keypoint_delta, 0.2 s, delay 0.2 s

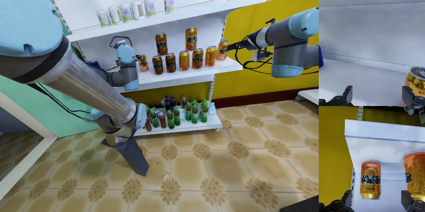R 404 185 682, -9 35 93, -100 0 -10, 85. L -244 173 761, -29 31 91, 95 0 30, 85. Camera 997, -11 61 79, 99 17 0

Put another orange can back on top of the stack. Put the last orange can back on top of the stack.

R527513530475499505487499488 L516511504532500491534500522
